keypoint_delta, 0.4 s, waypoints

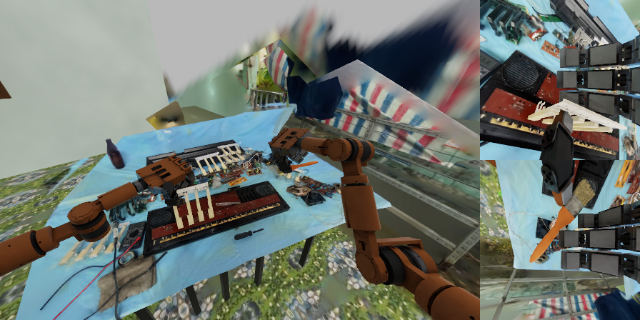R 227 406 623, 49 85 -19, -48 8 -87, 13, tips -137 -56 127, -142 -98 115, -84 -96 111, -64 -122 100. L -247 480 509, -12 99 -4, -15 2 99, 3, tips -135 70 117, -104 76 109, -78 98 107, -56 123 97. Base. Camera 609, 0 50 86, 100 1 0

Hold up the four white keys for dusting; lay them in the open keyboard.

R499500501499501494503500502t500500500i499499501m501501499r501501499 L498502502501499497501500506t500500500i502498499m503497499r503497499 B500500500
